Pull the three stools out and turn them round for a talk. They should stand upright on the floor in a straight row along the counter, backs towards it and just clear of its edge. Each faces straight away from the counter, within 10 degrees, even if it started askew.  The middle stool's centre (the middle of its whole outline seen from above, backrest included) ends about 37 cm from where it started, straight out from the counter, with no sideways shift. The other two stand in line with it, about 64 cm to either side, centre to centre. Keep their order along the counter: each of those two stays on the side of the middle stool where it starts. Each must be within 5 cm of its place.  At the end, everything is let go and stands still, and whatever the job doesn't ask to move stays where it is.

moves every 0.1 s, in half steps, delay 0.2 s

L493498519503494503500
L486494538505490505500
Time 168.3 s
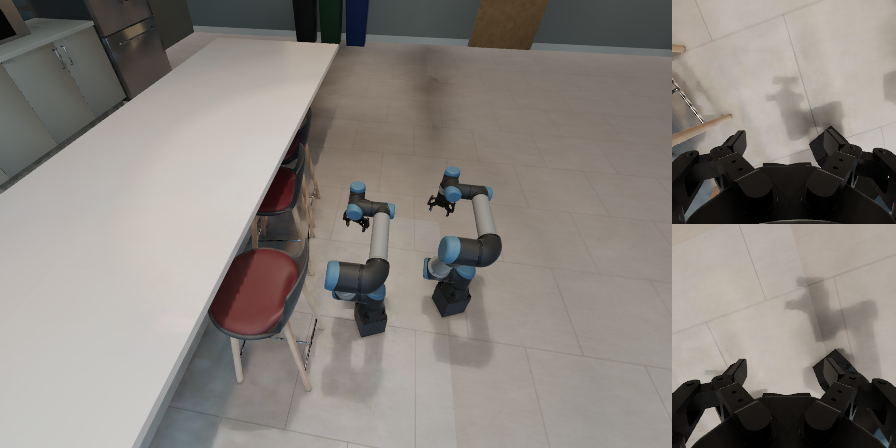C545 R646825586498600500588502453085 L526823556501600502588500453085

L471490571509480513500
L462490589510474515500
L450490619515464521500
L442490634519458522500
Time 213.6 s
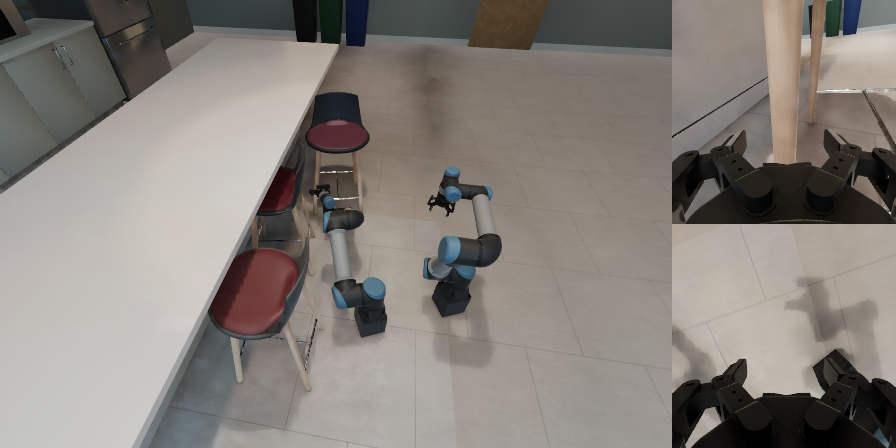C545 R646825586498600500588502453085 L464879715468530590595513530085

L486516536498500499485
L490510522498500499471
L494508515500500500485
L496506507500500500460
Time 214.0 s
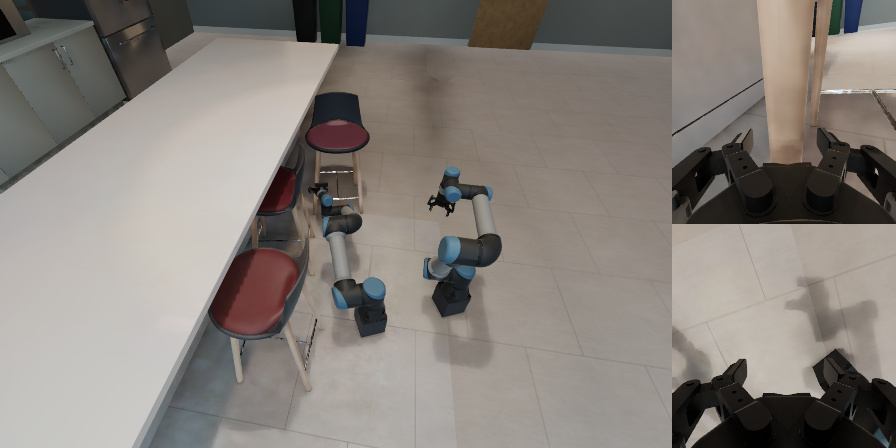C545 R646825586498600500588502453085 L461881722468531589595513530069

L499504502500500500460
L500502500500500500461
L500502500500500500476
L499496502500500500489
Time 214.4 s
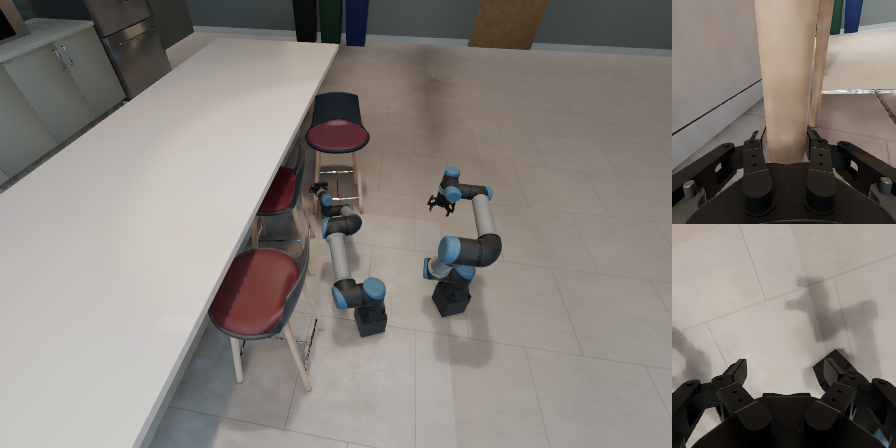C545 R646825586498600500588502453085 L461882723468531589595513530033

hold
hold
L500496500
L500496500
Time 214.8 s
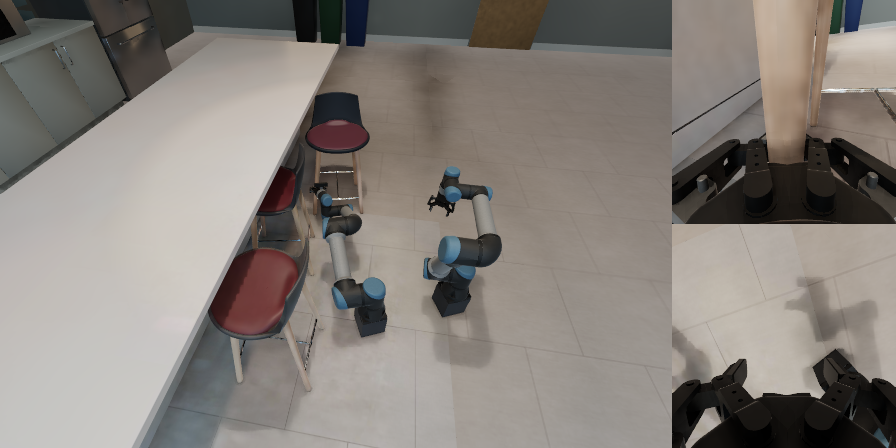C545 R646825586498600500588502453085 L461882723468532589595513530015

L500496500
L500496500
L500496500
L500496500
L500496500
L500496500
L500496500
L500496500
L500496500
L500496500
L500496500
L499496498
L499494496
L500492494502498501500
L500490492
L498488491
L500488492
L500486492
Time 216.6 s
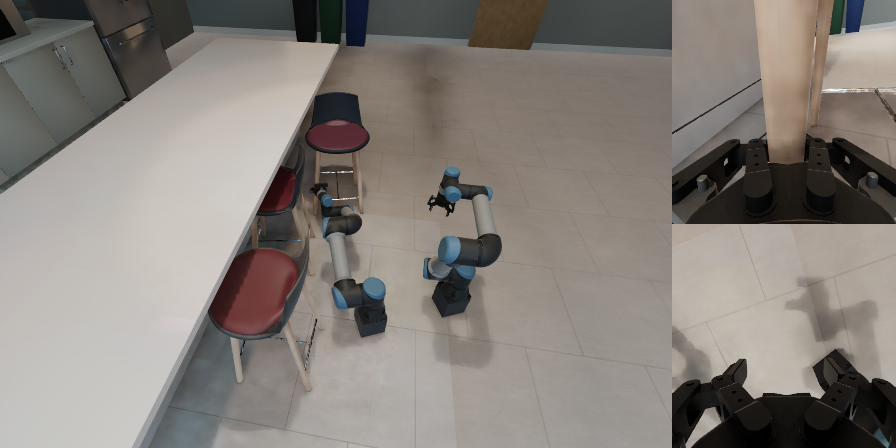C545 R646825586498600500588502453085 L461883722467531589594513530015

L498484491
L498484491
L498482491502498501500
L499480489
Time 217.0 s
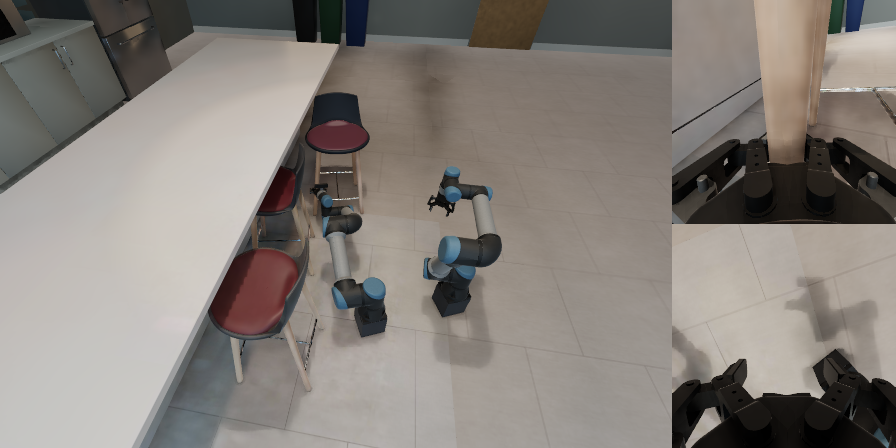C545 R646825586498600500588502453085 L461883720467532589594513530015

L499480489
L498478491502498501500
L498478491
L498476491
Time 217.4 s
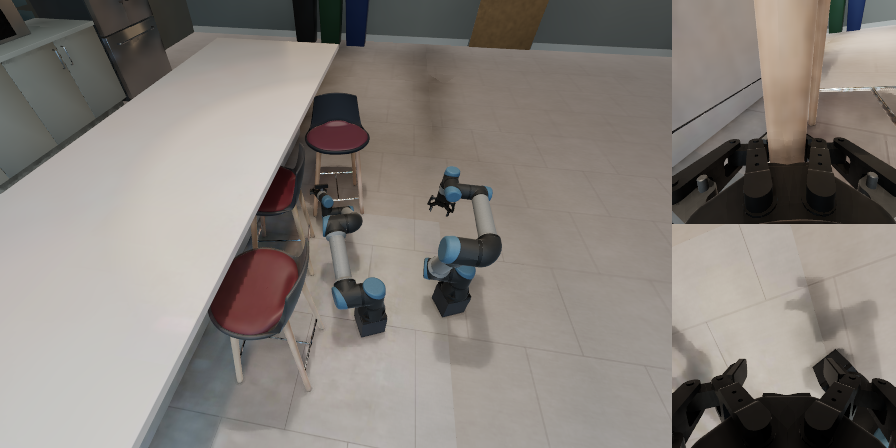C545 R646825586498600500588502453085 L461883718466532589594514531015

L499476489502498501500
L499476489
L499476489
L498476491504498499500
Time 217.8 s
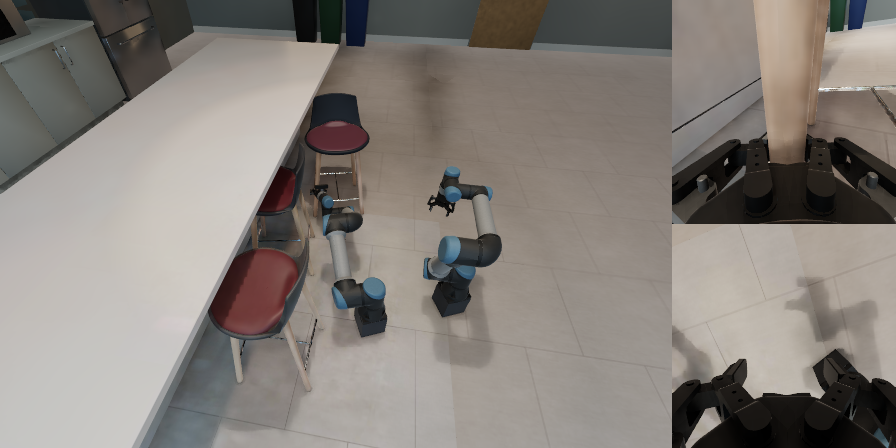C545 R646825586498600500588502453085 L461882717465533588594514532015

L498476491
L499474489504496499500
L499474489
L499476489
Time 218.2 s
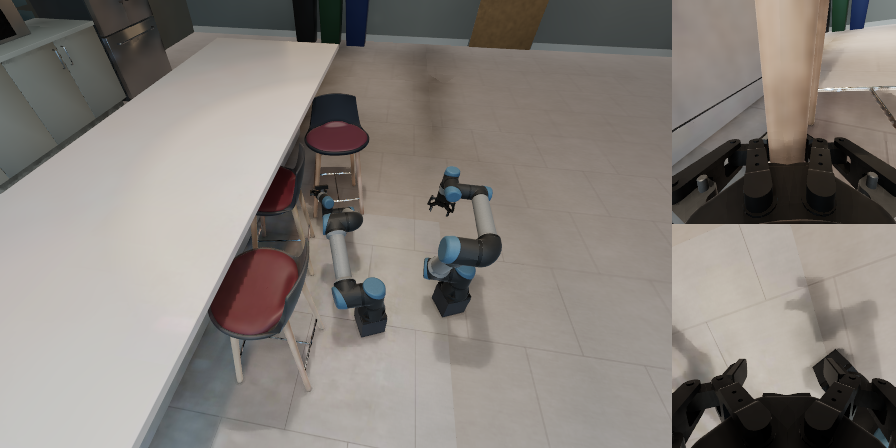C545 R646825586498600500588502453085 L461882715465533588594513533015

L501476490
L501476490504498501500
L499476489
L499476489502496501500
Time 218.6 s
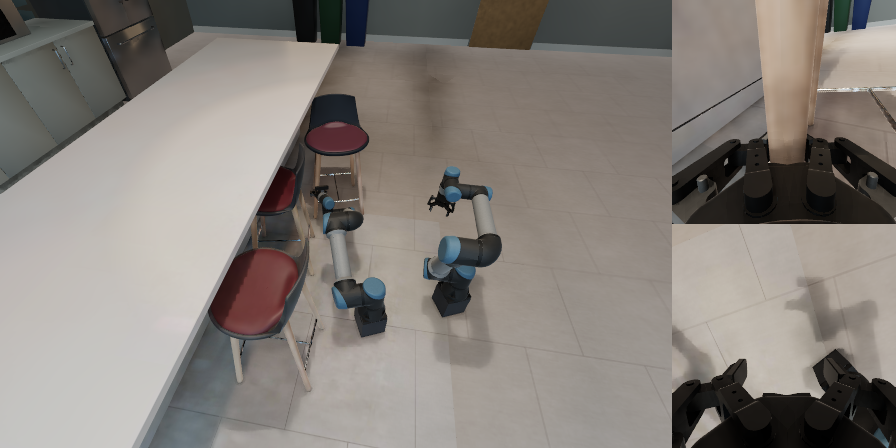C545 R646825586498600500588502453085 L461882712464533587593513534015

L501474488
L501474488
L501474488
L501476490504498501500
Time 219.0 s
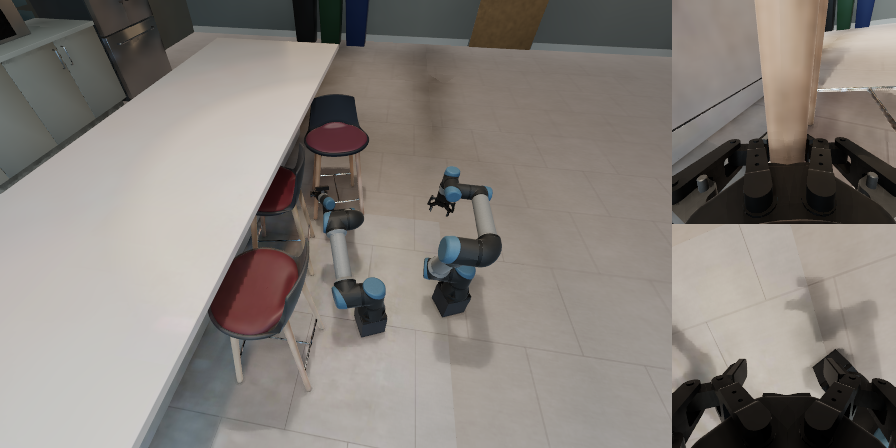C545 R646825586498600500588502453085 L461881710463533587593513535015

L501474490
L501476490504496501500
L501476488
L501476488
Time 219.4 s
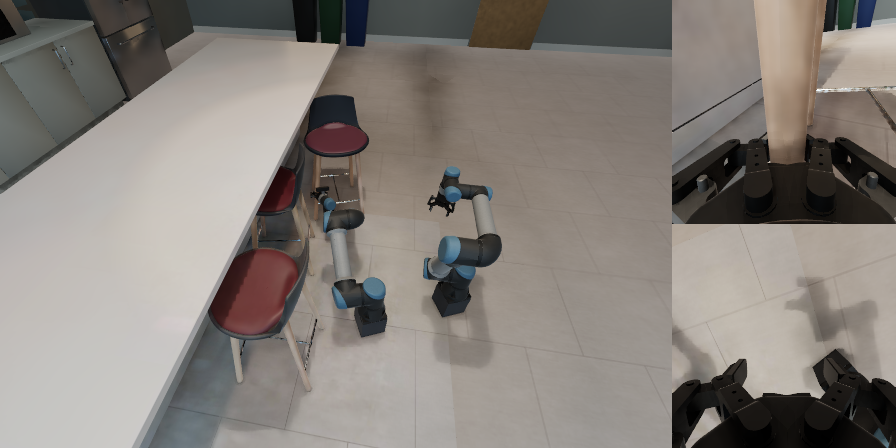C545 R646825586498600500588502453085 L462881708462533586592514536015

L501476488504498501500
L501474488
L502476486504496501500
L504476486
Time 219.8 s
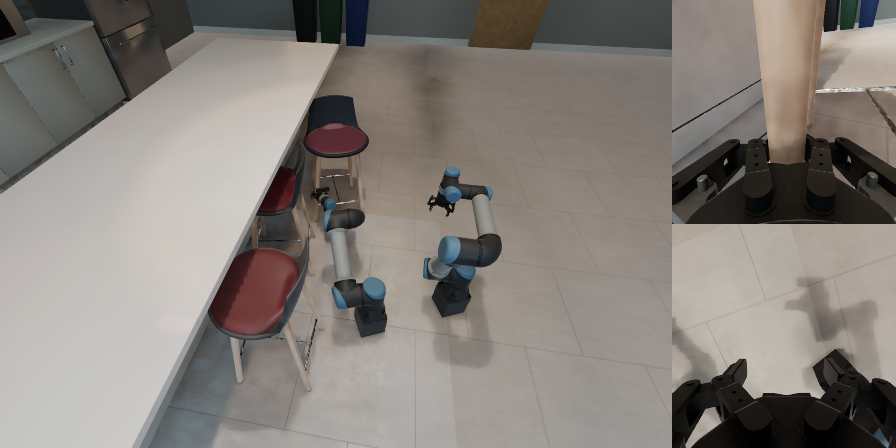C545 R646825586498600500588502453085 L462881705461533586592514537015

L504476486504496499500
L503476488
L503476488504496499500
L504478486
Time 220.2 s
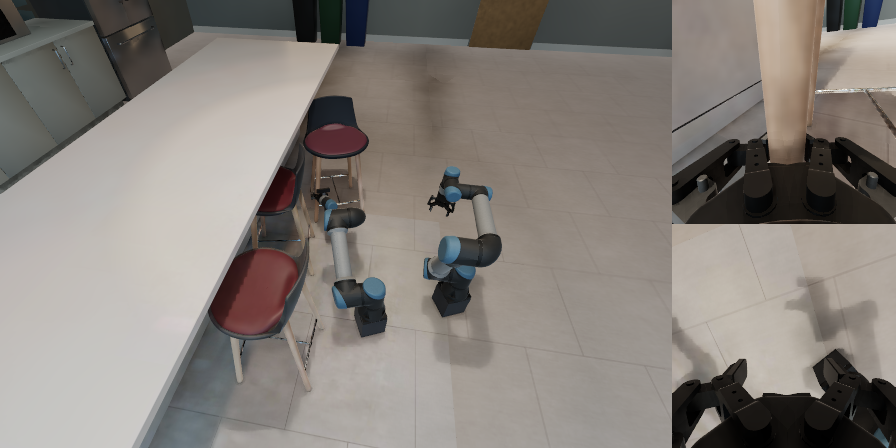C545 R646825586498600500588502453085 L462880702459533585591513539015

L504478486502496501500
L504478486
L504478486502496501500
L504480485
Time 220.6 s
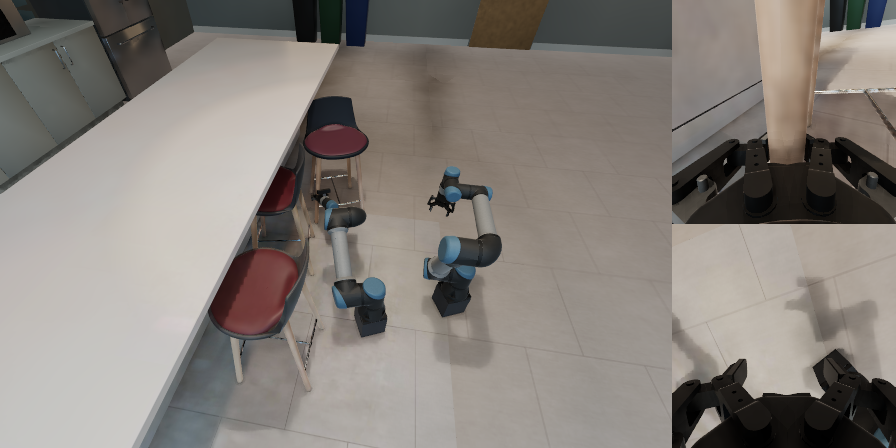C545 R646825586498600500588502453085 L463880700458533584590513540015

L504480485
L504478486504496501500
L506478487
L506480485
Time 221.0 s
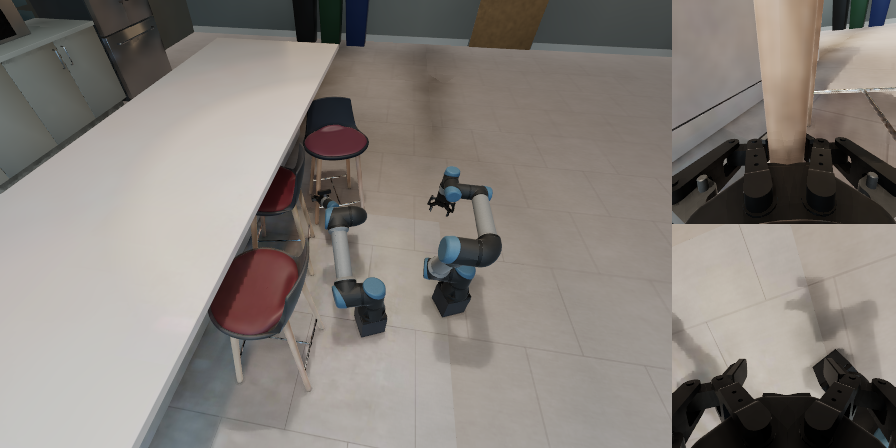C545 R646825586498600500588502453085 L463880697456533584590513542015

L506480485504498501500
L504478491
L504478493
L504478493502498499500
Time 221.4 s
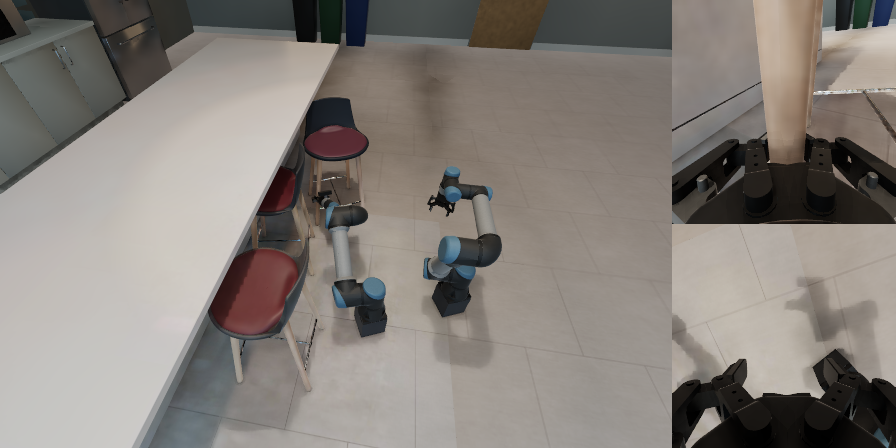C545 R646825586498600500588502453085 L464880694454533583589514544015

L504480491
L504480493
L504480493504498501500
L504480493
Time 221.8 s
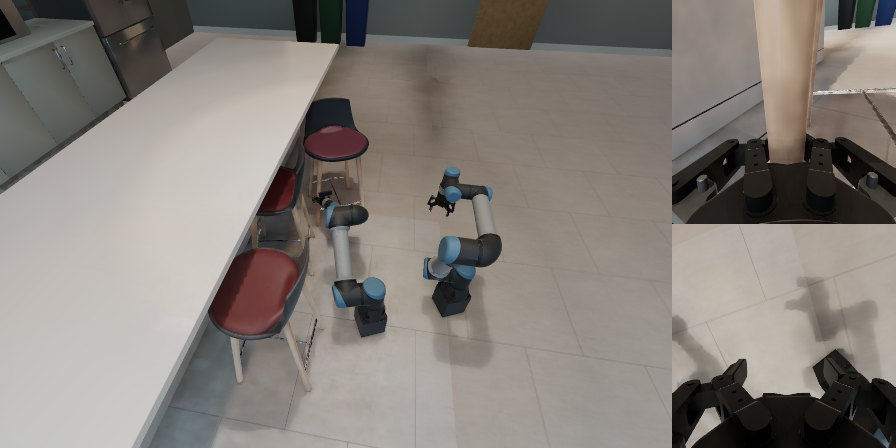C545 R646825586498600500588502453085 L465879692454533582589513544015

L504482493
L503482495502498501500
L503482495
L503482495
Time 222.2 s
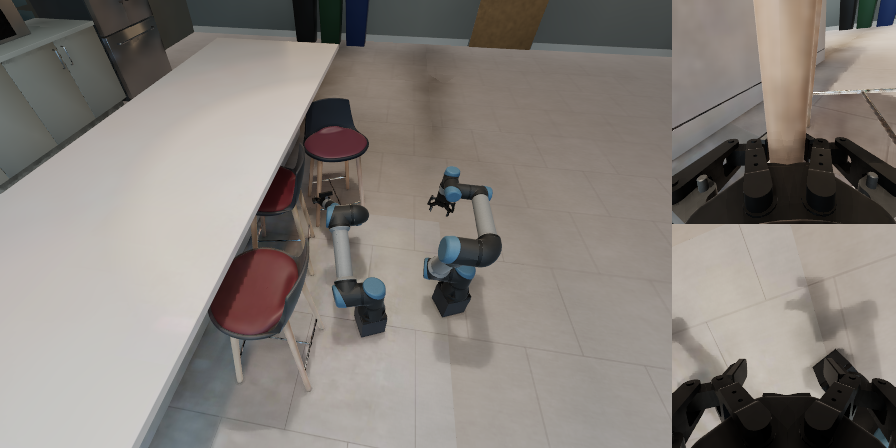C545 R646825586498600500588502453085 L465879690453533582588513545015

L505482497
L505482497
L505482497504498499500
L505482497
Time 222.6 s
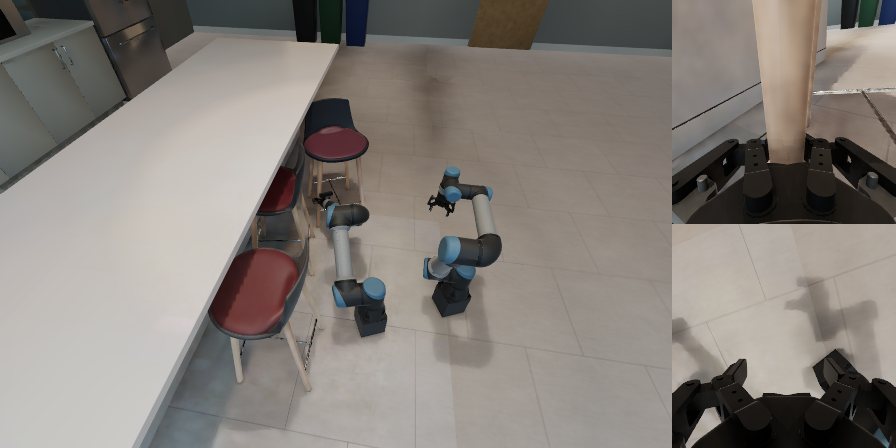C545 R646825586498600500588502453085 L465879689452533581588514546015

L503482497
L505482497
L505482497
L503482497502498501500
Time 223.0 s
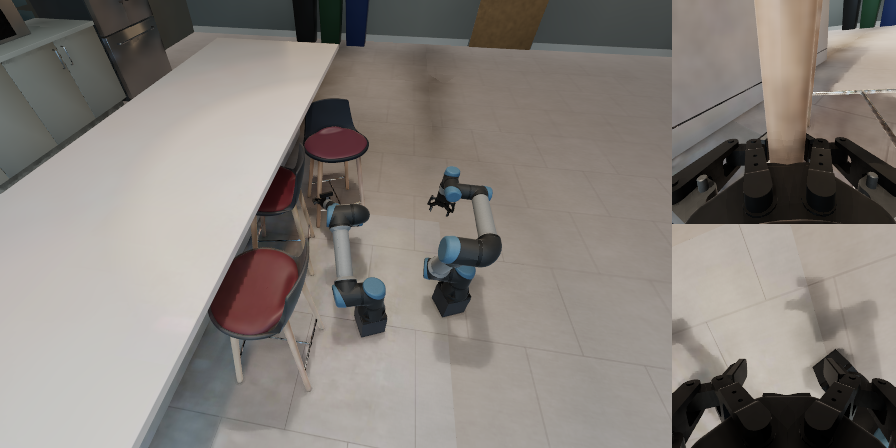C545 R646825586498600500588502453085 L466879688452533581587513547015

L503482497
L505480497
L504480499
L504482499
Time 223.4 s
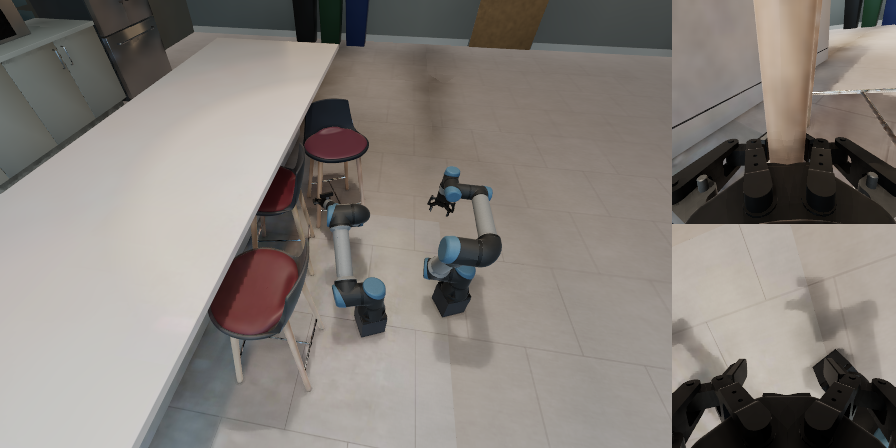C545 R646825586498600500588502453085 L466879687451533581587513547015

L502482501
L501482502
L501482502
L500500500500500500500
hold
L499498502
L501492504
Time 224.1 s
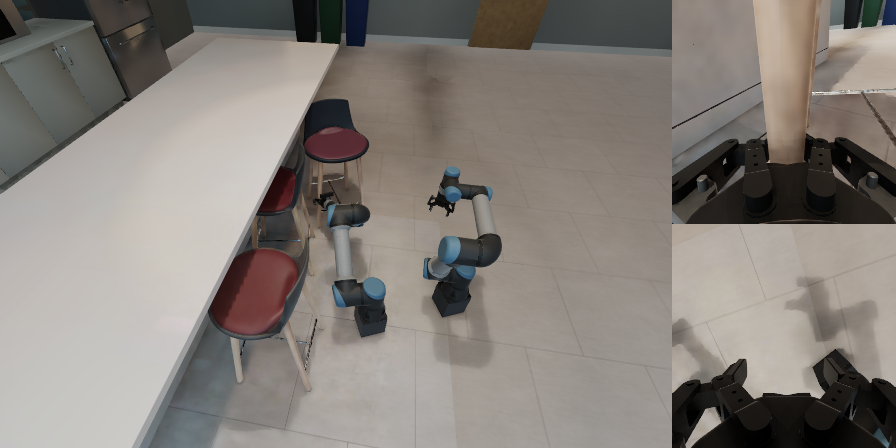C545 R646825586498600500588502453085 L466879687451533581587513547015

L501494504
L501494502
L501494502
L501494502
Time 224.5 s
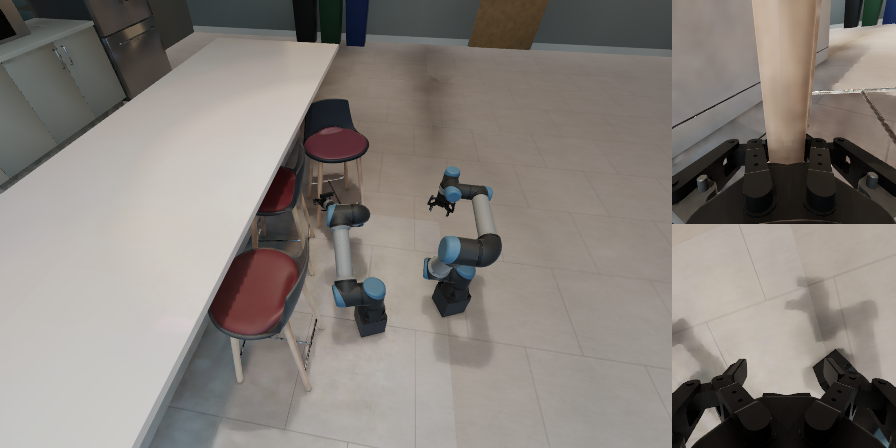C545 R646825586498600500588502453085 L466879687451533580587513547015

L501494502
L501494502
L501494502
L501496502
L502496501
L502496501
L502496499502500501500
L503496497504500501500
L504496493
L505498489502498501500
L506500487
L506500485500496500500
L508498484
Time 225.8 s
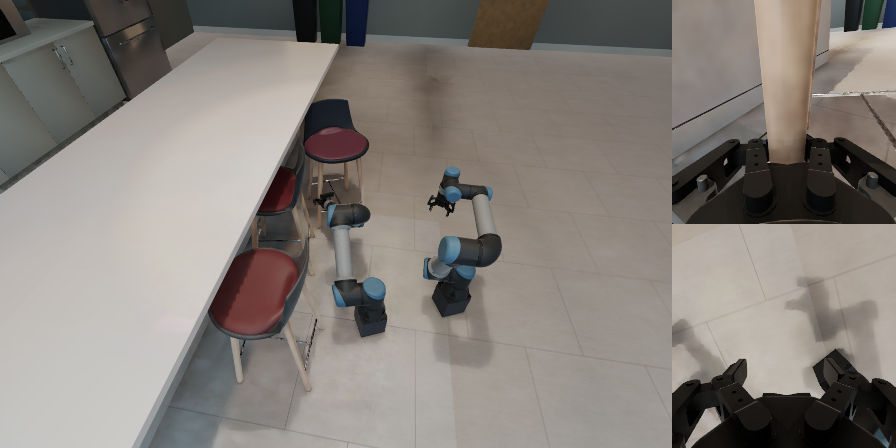C545 R646825586498600500588502453085 L466878686450532581587513548015

L509498482500496500500
L509498480
L509496480502496501500
L509496480
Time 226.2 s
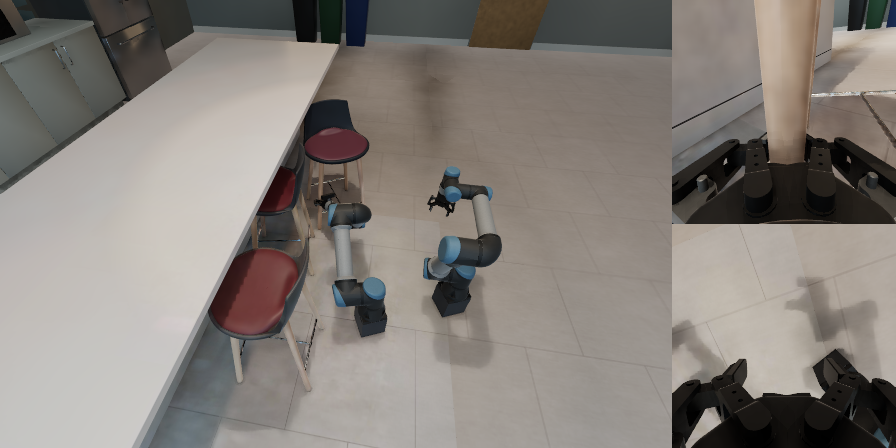C545 R646825586498600500588502453085 L467878683449532580586513550015

L509496482501496498500
L509496482501496498500
L509494480
L509494480500496500500
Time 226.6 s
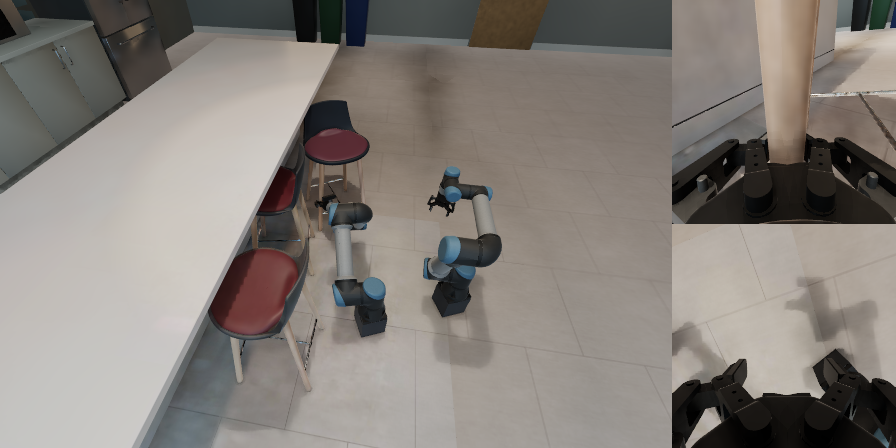C545 R646825586498600500588502453085 L469878680447532579585512552015

L509494480
L511494482500496500500
L511494480
L511492480502496501500
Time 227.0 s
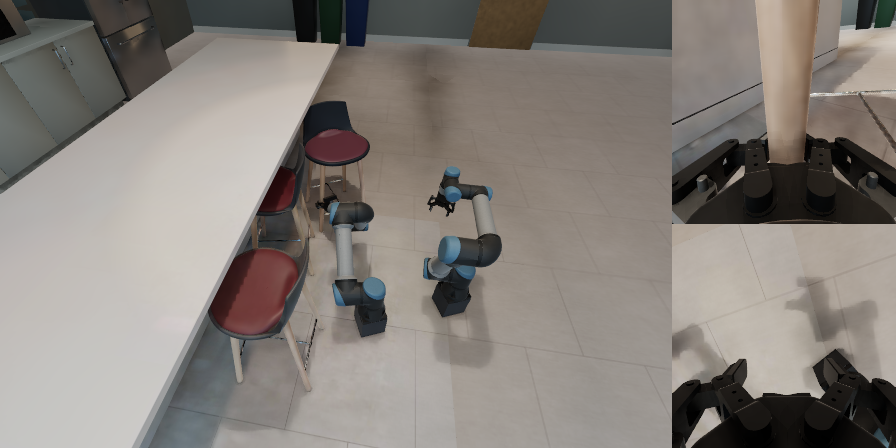C545 R646825586498600500588502453085 L470878677446533577584512554015

L511492480
L511492480502496501500
L511492480500496500500
L511492480
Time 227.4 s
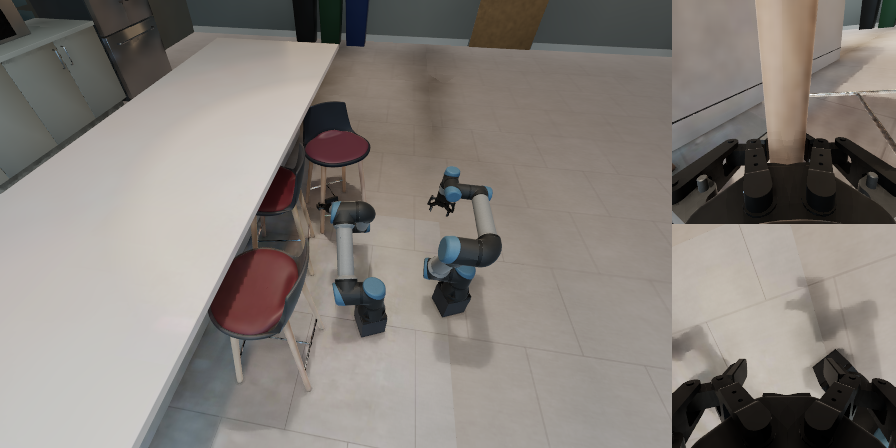C545 R646825586498600500588502453085 L472878673444532576582512555015

L513492481500496500500
L513492481
L513492481502496501500
L513492481
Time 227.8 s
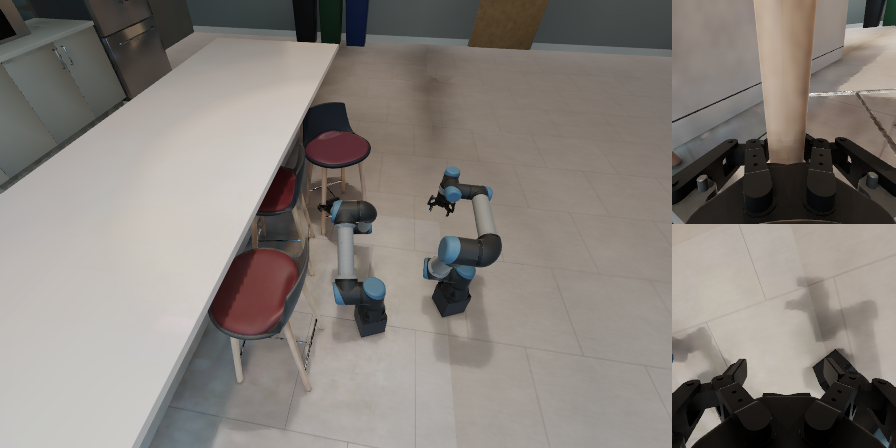C545 R646825586498600500588502453085 L474878670442533575581513557015

L513492481502496499500
L513492481
L514492479502496501500
L516492479
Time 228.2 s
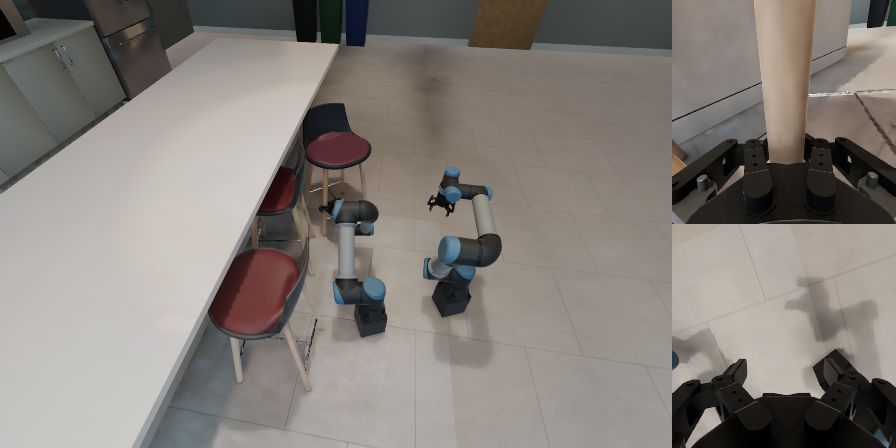C545 R646825586498600500588502453085 L476878666441533573580512559015

L516492479500496500500
L515492481
L515492481501496498500
L515492481
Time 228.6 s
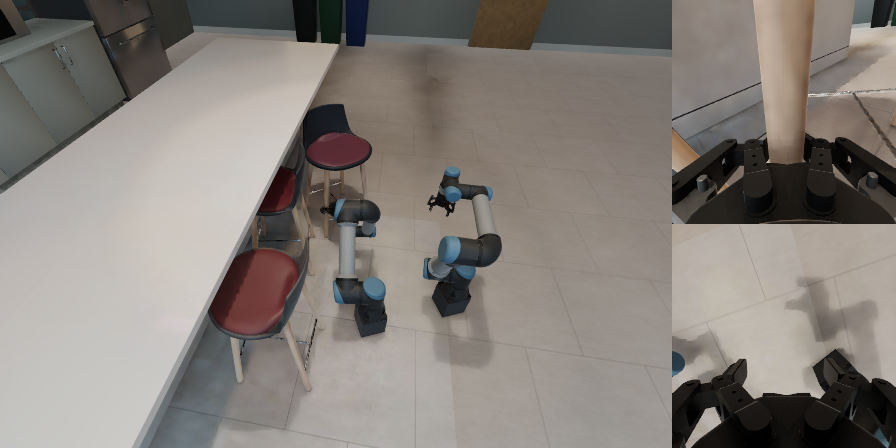C545 R646825586498600500588502453085 L478878663439533572579512560015

L518492480
L518492480502498501500
L518492480
L518492480
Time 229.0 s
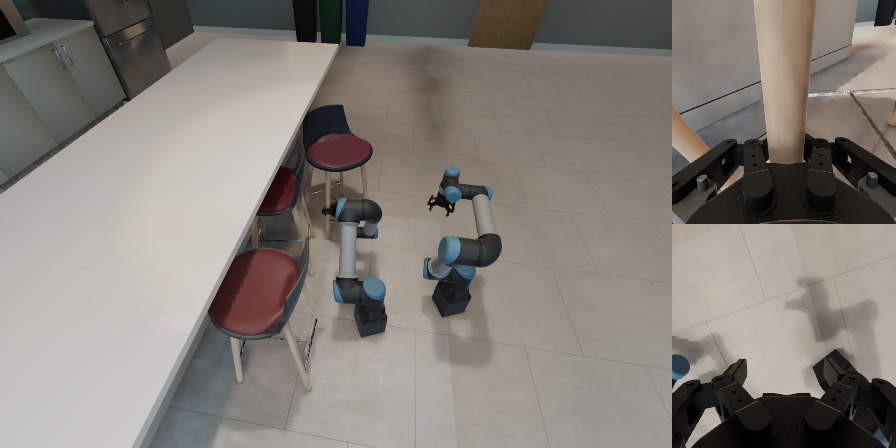C545 R646825586498600500588502453085 L481877659438533571578512562015

L520492480502498499500
L520492480
L519492482
L519492482500498500500
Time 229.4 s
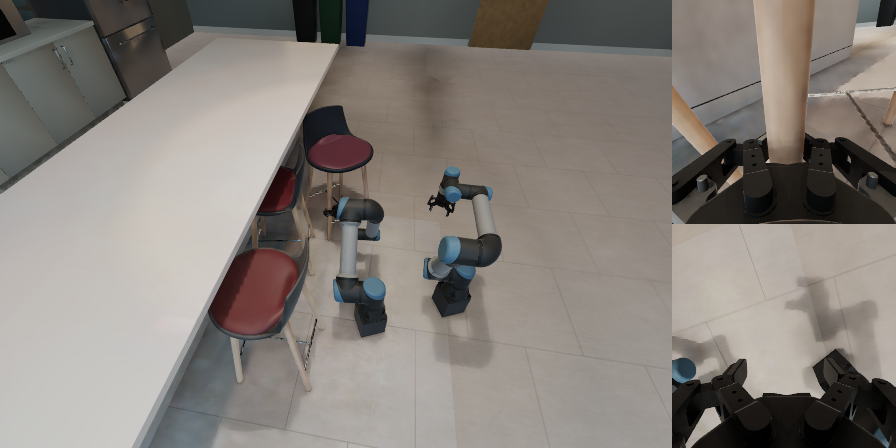C545 R646825586498600500588502453085 L484877655437533571577512563015

L521492483
L522492481
L522492481
L522492481
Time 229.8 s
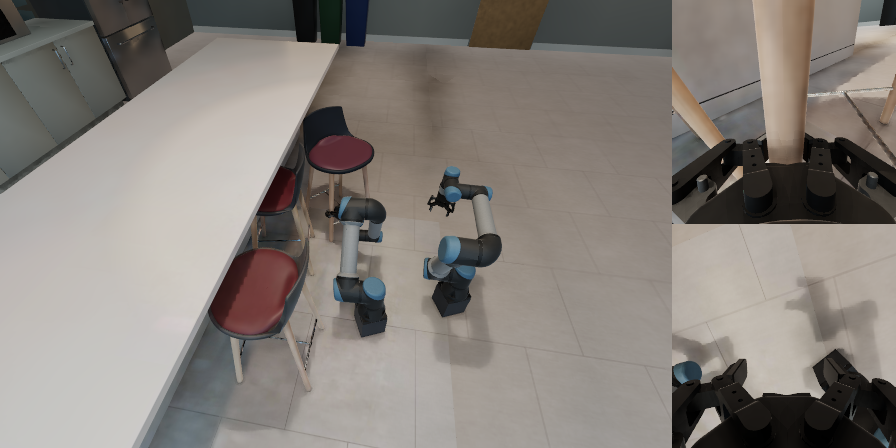C545 R646825586498600500588502453085 L487877652437534570576512564015

L524492481502500499500
L524492481
L524492481
L523492483
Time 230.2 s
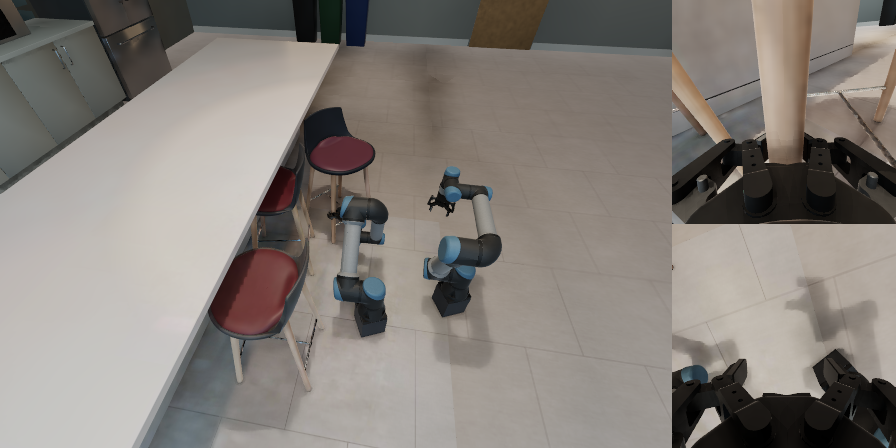C545 R646825586498600500588502453085 L490877649437534570576511564015

L525492484501500498500
L525492484
L525492482
L527492482502502499500
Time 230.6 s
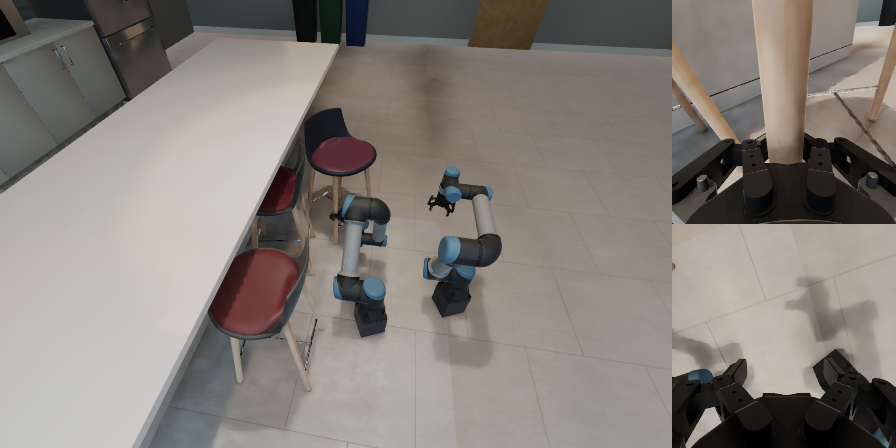C545 R646825586498600500588502453085 L494876646437534569576511564015

L527492482
L527492482501504496500
L527494484
L529494485
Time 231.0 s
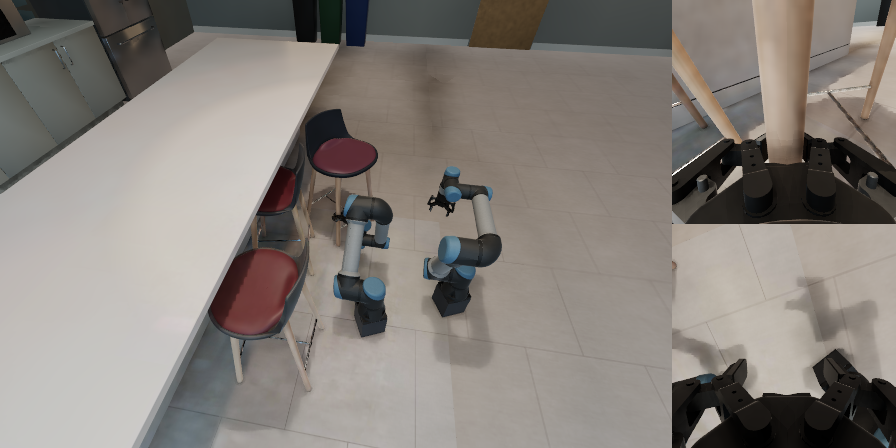C545 R646825586498600500588502453085 L498876642438535570577510563015

L531494485502504499500
L529492485
L526494488
L521494491501504498500
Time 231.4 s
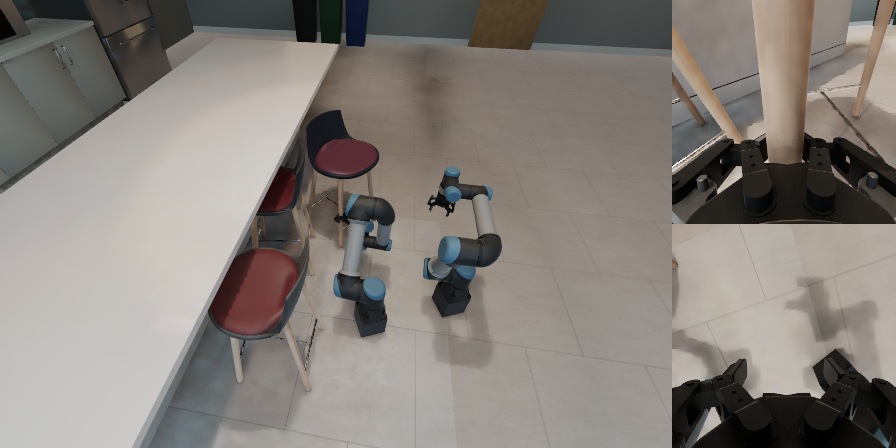C545 R646825586498600500588502453085 L503876640439535571578509562015

L519494492
L511496497
L506496500
L504496501
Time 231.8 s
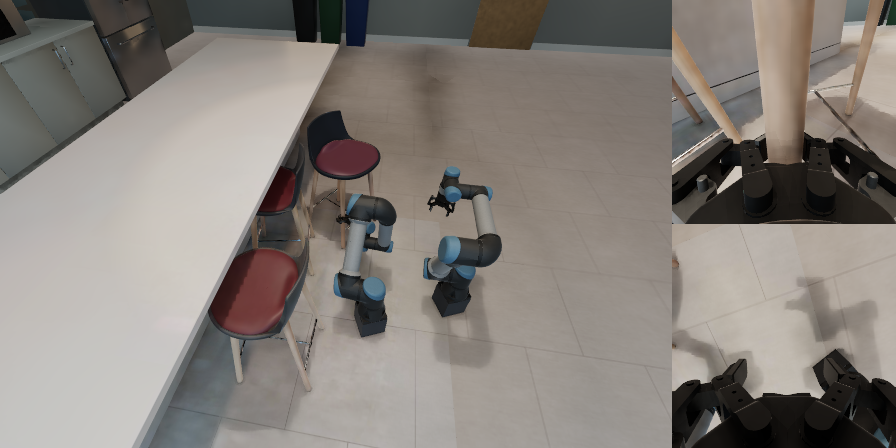C545 R646825586498600500588502453085 L506875638441536572579508560015

L504496499
L504496499
L502496501
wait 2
L502496501502500501540
L502498501502500501540
L502498501500500500539
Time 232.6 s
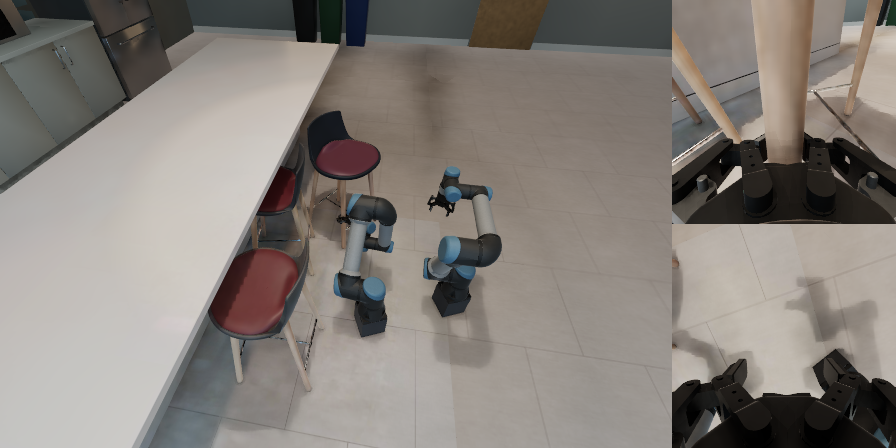C545 R646825586498600500588502453085 L506875638441536572579508560016

L500502500500500500527
L500502500500500500516
hold
hold
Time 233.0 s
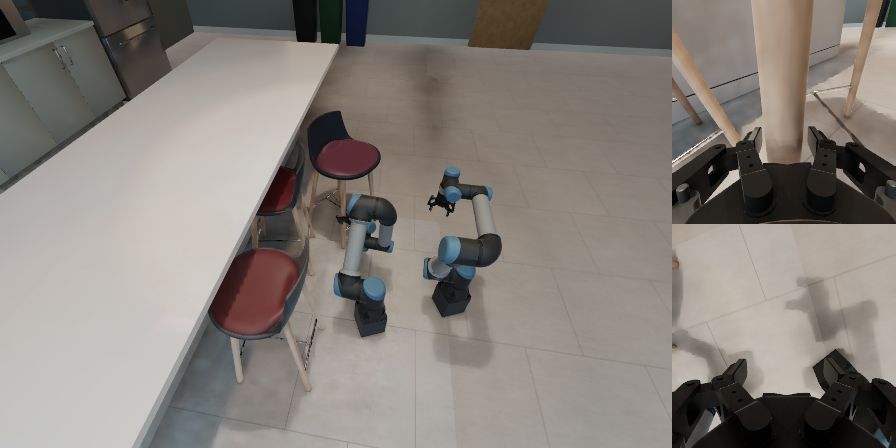C545 R646825586498600500588502453085 L506874638441535573579508560053

hold
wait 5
R488506513503494503500 L512494487500500500530
R474512526507490506500 L523488475500500500530
R450524549510480511500 L544474452498500499528
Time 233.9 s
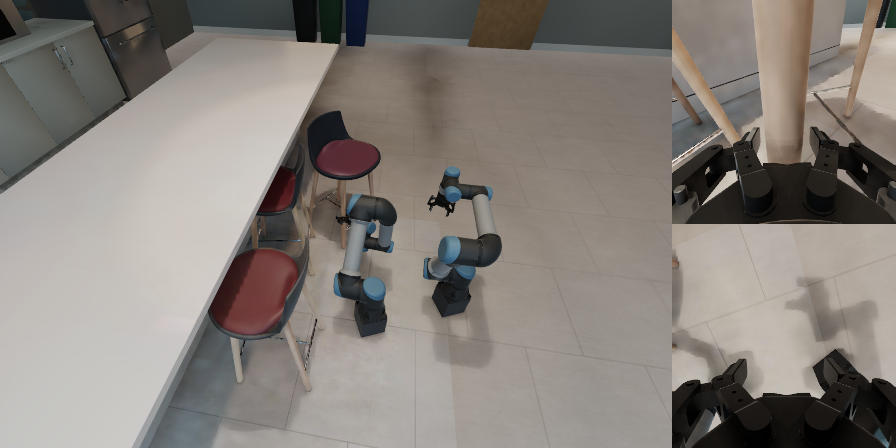C545 R646825587498600500588502453085 L507875638441535573579508560056

R437530560513476514500 L554466438498500499517
R412540576516466519500 L558456420498498499506
R398542583519462522500 L551454416
R383546583521458524500 L524462426498494499500
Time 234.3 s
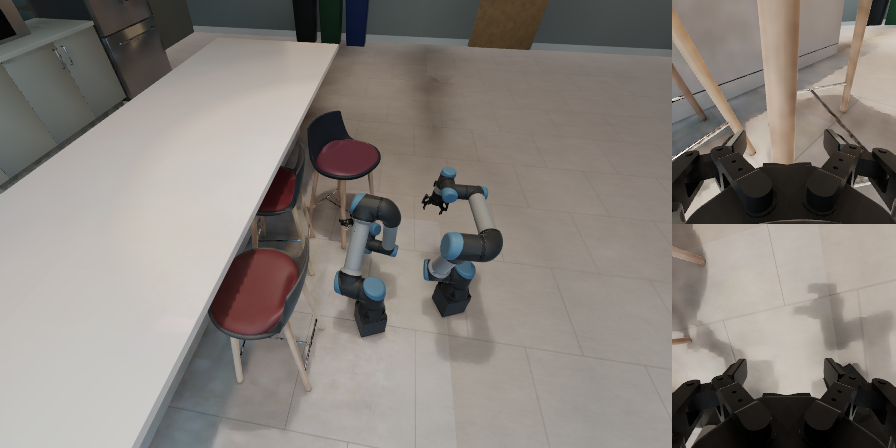C545 R637829596491599507593511465085 L514871629441536572579509560085

R380546578522458525500 L499472442498492499500
R376546571522458525500 L455482453495484497500
R374544568522458525500 L426484452491478496500
R370544563524458525500 L401482445487472493500
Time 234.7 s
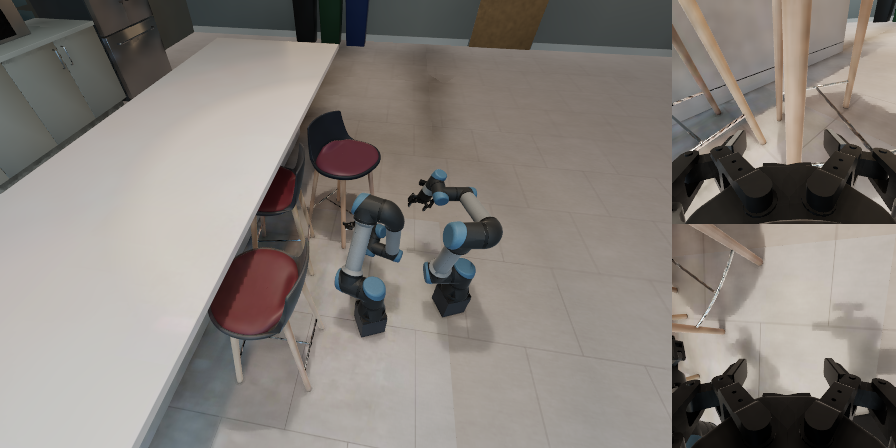C545 R616836611473595516596528493085 L517865616438538569577510564085

R369546558524456525500 L395480441486470490500
R364548551526456526500 L392480430487470486500
R366548545526456526500 L394482424487468486500
R366548539530456527500 L395482410487466488500
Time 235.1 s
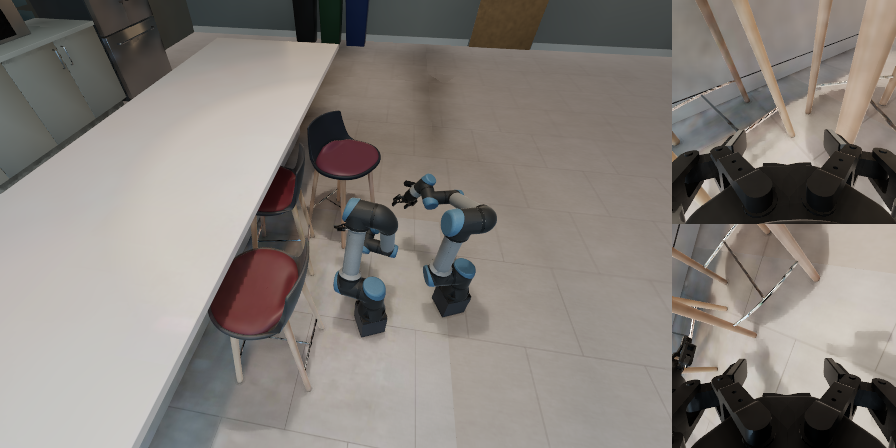C545 R592844623453586520588542524085 L501863606429546554565513575085

R367548535530456527500 L399482403487464488500
R369550527532456527500 L417484408490470489500
R370552524532456527500 L433486418492474490500
R377554513534456530500 L456488441495482495500
